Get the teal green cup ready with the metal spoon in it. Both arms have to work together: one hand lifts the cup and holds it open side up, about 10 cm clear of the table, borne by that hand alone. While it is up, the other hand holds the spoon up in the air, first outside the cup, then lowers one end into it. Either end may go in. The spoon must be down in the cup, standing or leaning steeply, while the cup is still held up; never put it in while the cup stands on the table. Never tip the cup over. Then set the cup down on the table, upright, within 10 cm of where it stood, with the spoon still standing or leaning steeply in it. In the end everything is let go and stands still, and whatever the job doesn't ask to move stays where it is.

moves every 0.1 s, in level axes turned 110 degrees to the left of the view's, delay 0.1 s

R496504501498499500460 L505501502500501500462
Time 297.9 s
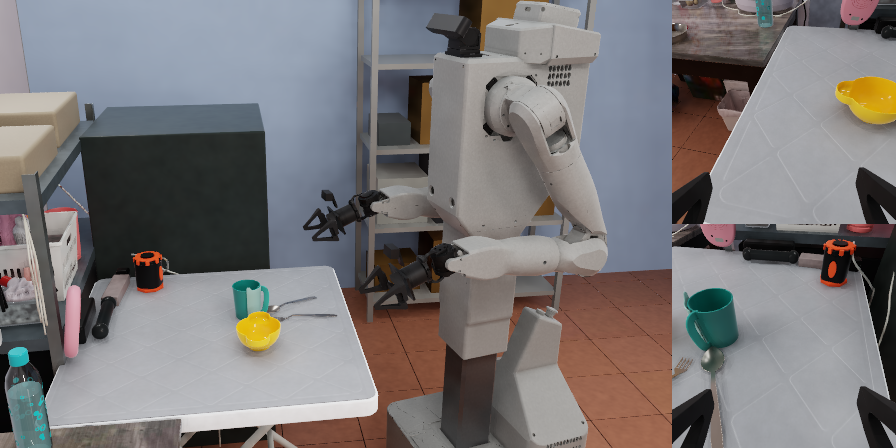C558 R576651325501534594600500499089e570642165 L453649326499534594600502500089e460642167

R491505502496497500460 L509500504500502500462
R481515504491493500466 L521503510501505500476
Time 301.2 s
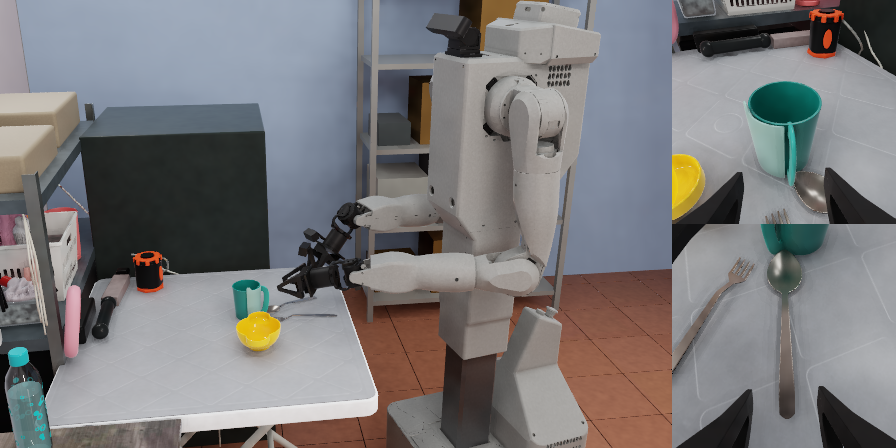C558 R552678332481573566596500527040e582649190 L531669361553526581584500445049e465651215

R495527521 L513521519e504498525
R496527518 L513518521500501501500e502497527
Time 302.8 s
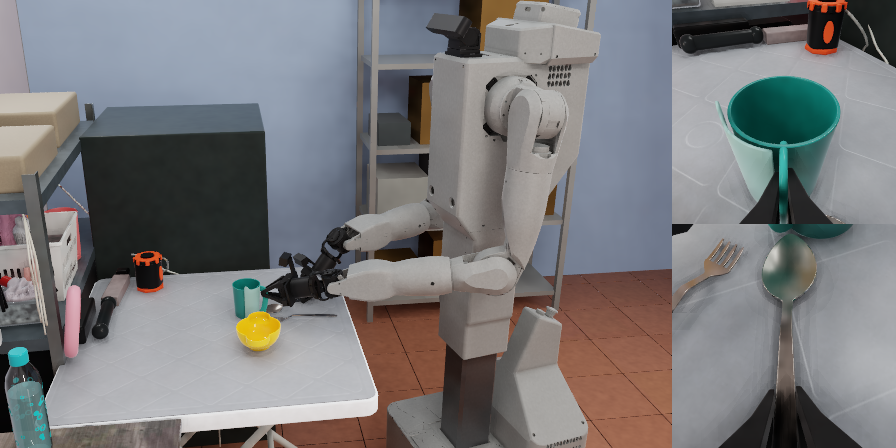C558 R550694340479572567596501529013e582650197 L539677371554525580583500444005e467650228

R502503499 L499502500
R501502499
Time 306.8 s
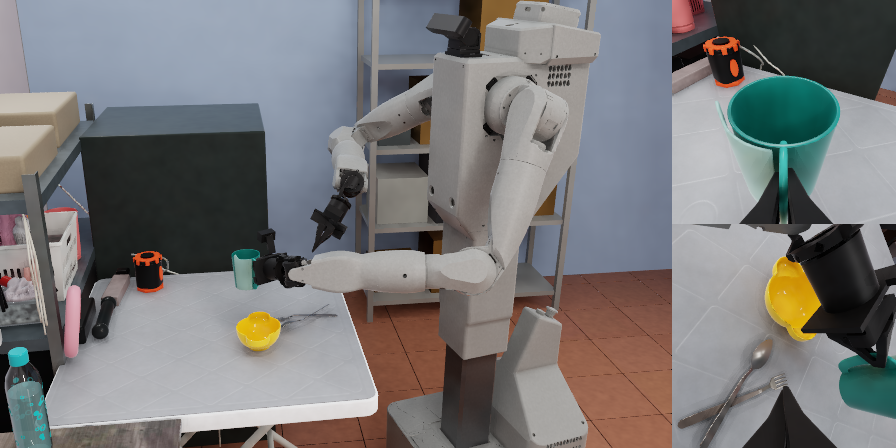C558 R518641340467570563546454576000e638602268 L533653377592528527528500404005e443636261

R500500500500500500500 L500500500
R500500500500500500500 L500500500
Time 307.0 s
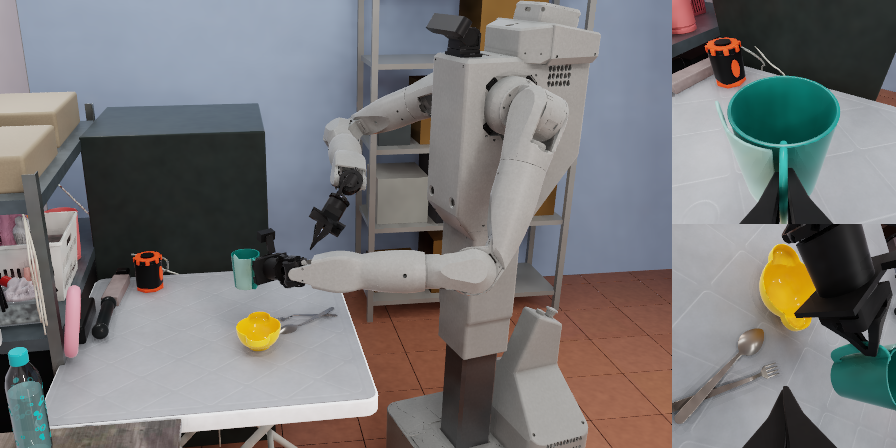C558 R522640341470571564544451575000e640597270 L532652377592527528529500404005e443636261

R497502495
R495500492
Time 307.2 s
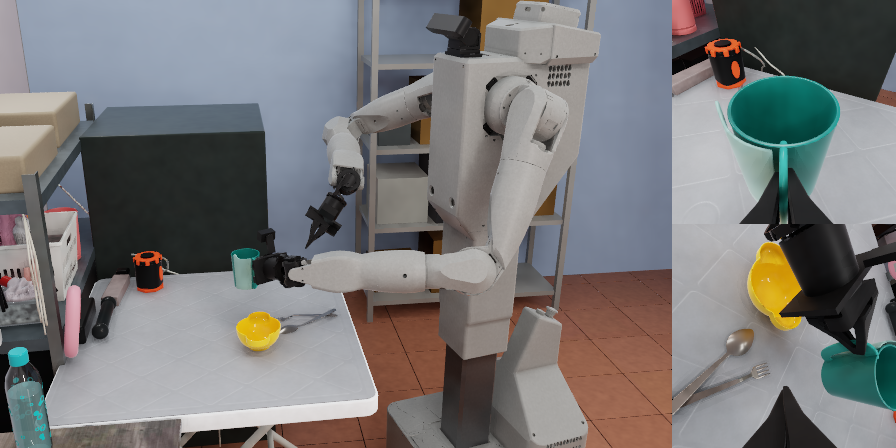C558 R522642341471572563544451575000e640596271 L532652377592527528529500404005e443636261

R495496496
R495496496
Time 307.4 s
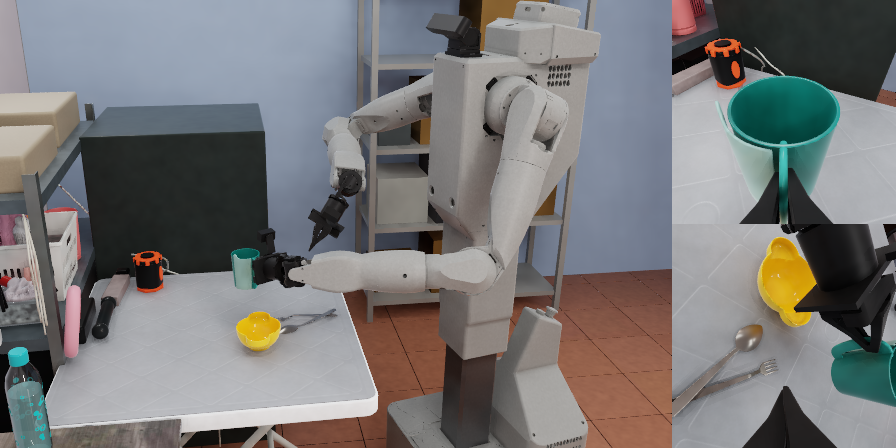C558 R522642341471572563544451575000e640596271 L532652377592527528529500404005e443636261

R495497496
R495496496
R496498497
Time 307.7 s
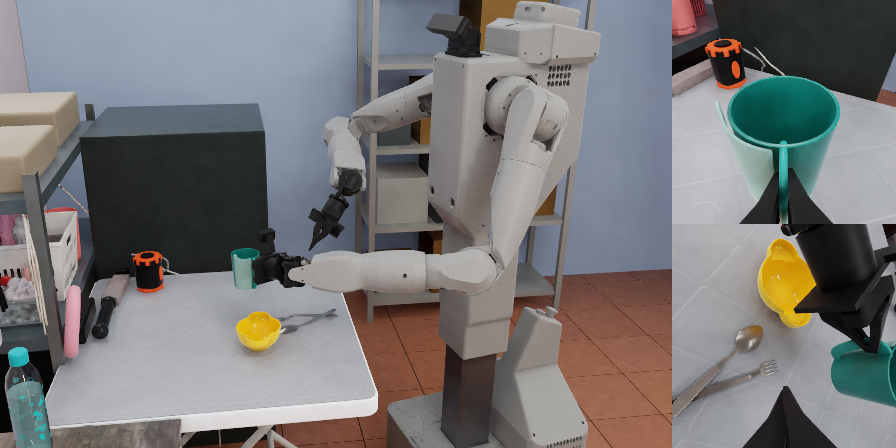C558 R522641341471572563544451576000e640596271 L532652378592527528529500404005e443636261

R498498498
hold
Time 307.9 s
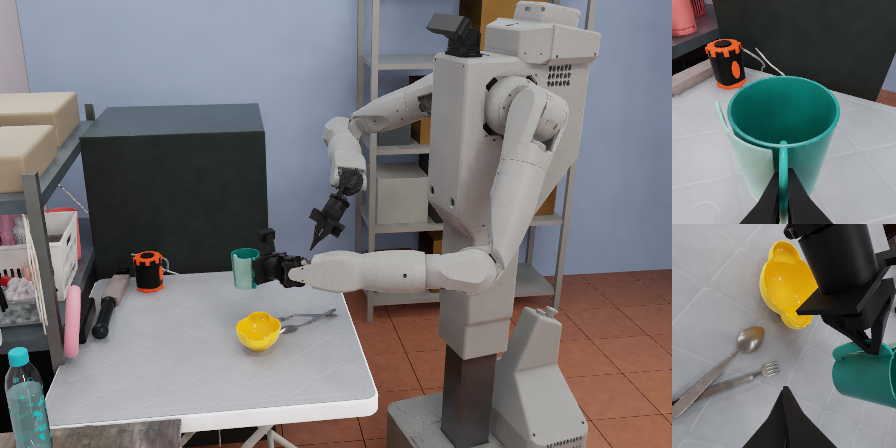C558 R521641340470572563543451576000e640596271 L532652378592527528529500404005e443636261

hold
hold
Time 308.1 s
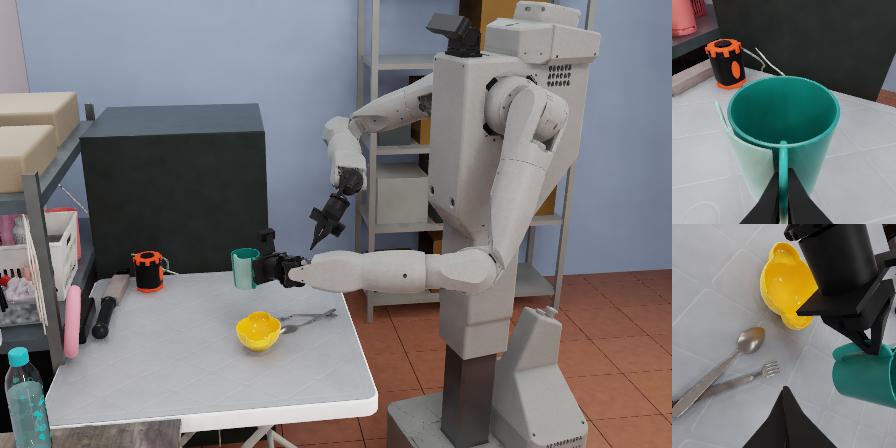C558 R521641340470572563543451576000e640596271 L532652378592527528529500404005e443636261

hold
R499502499499498500524
R499503499498496499524
R501505499497492498518e507473512
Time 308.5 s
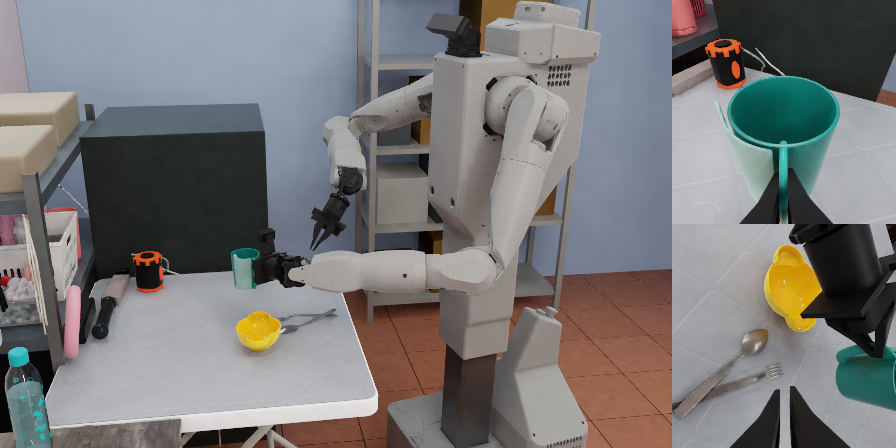C558 R520641339468572561542453578014e640595271 L532652378592527528529500404005e443636261

R502507498496488497500e509466514
R504509498495482495500e509460515
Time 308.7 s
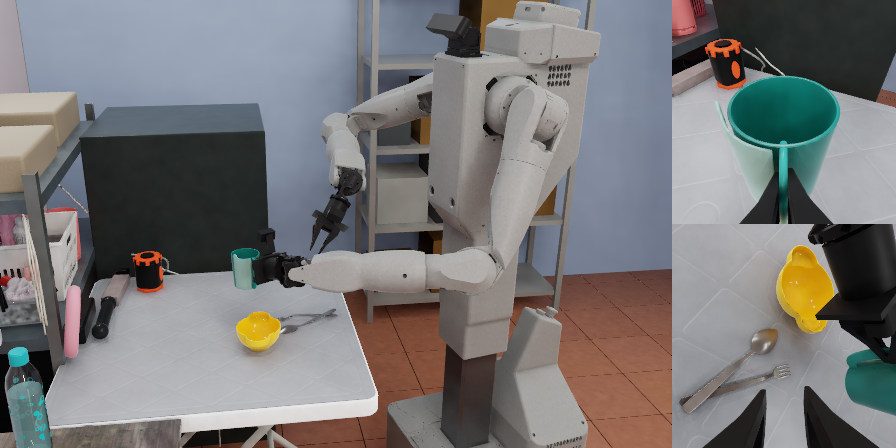C558 R519644337465575556536455582023e641591273 L532652378592527528529500404005e443636261

R505510500494477494500e507463514
R505513499493473492500e503468515
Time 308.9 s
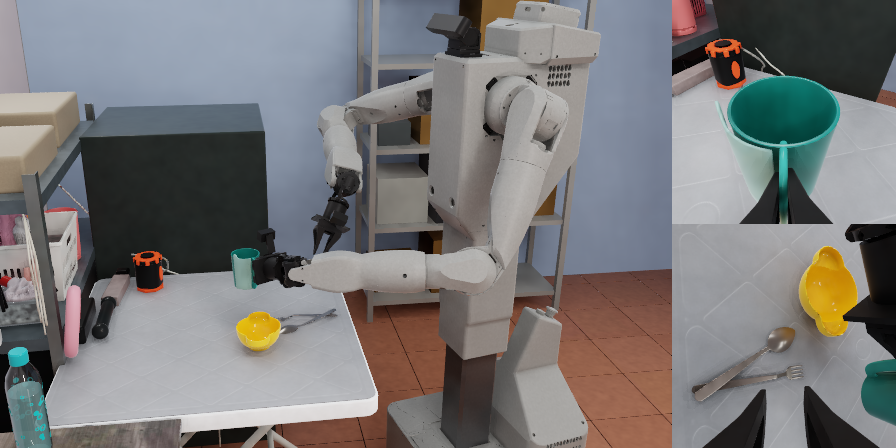C558 R519646335460578548524459588023e643585276 L532652378592527528529500404005e443636261

R505516497493471490500
R504518495494470488500
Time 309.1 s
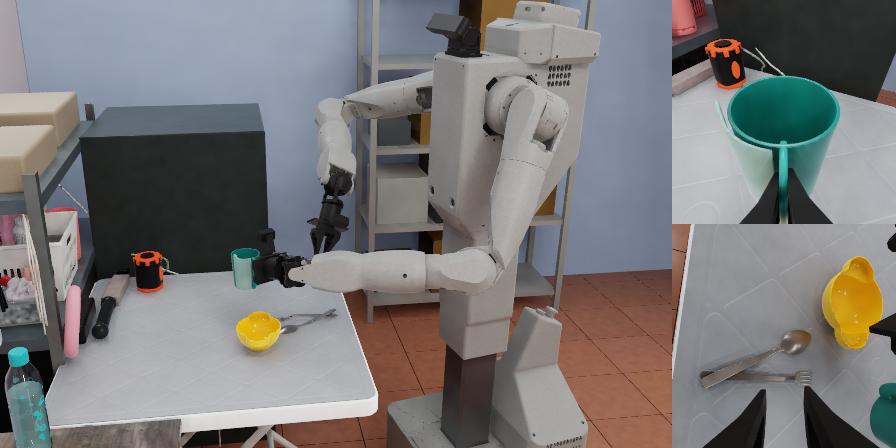C558 R520650334457583535505463593023e643579278 L532652378592527528529500404005e443636261

R502518494495469488500
R498515496496468488500e482499518
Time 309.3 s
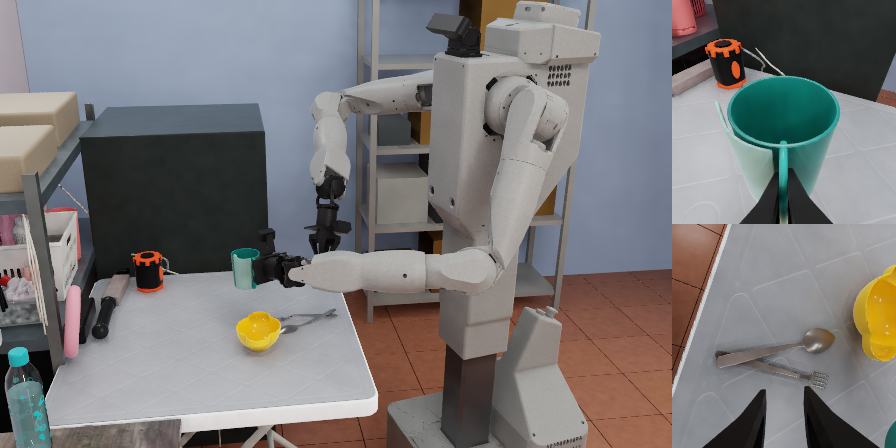C558 R522655331457588521483469594023e642574282 L532652378592527528529500404005e443636261

R497513500497471488500e480510514
R497519496497472488500
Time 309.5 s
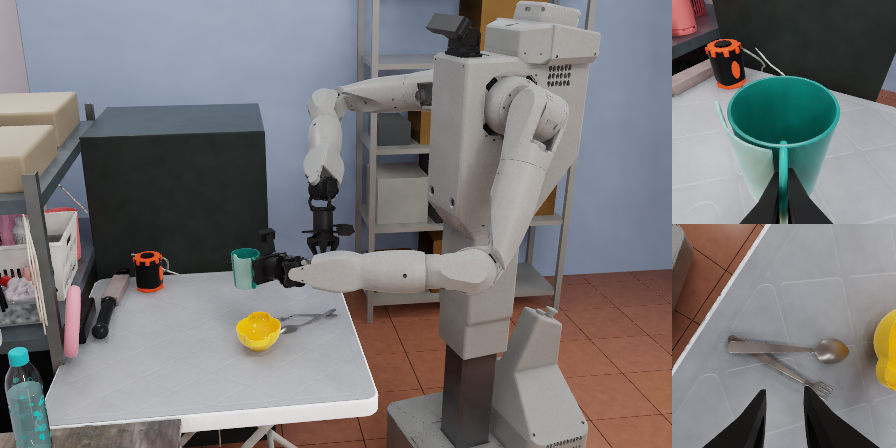C558 R521655333462592510456473585023e637572287 L532652378592527528529500404005e443636261

R500527488495472485500
R495516497499472486500e470508520
